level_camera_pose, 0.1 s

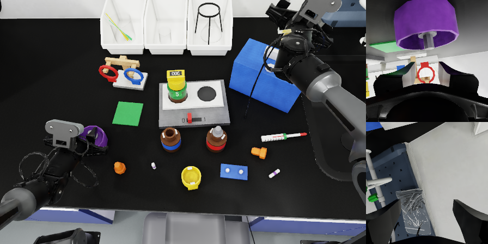R 276 417 529, 38 25 89, -85 -29 44, 85. L -303 621 322, 6 48 87, -98 -14 15, 35. Camera 697, -4 87 48, 100 4 0
R569604382538525589415471544085 L424655331506548587402486515035

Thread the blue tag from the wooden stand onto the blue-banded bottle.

R569604382538525589415471544086 L428649338515543589416459534035
